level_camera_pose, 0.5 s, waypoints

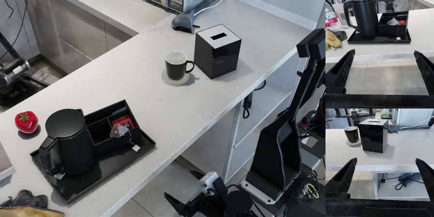R 511 803 1002, -72 3 70, 70 5 72, 101. L 49 812 526, -73 7 68, 68 11 72, 101. Camera 972, 0 71 70, 100 0 0
R628701501428503570570505572101 L512703381427507568568511572101

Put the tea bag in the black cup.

R627699501427505568569505573101 L511694385433524570574530560062
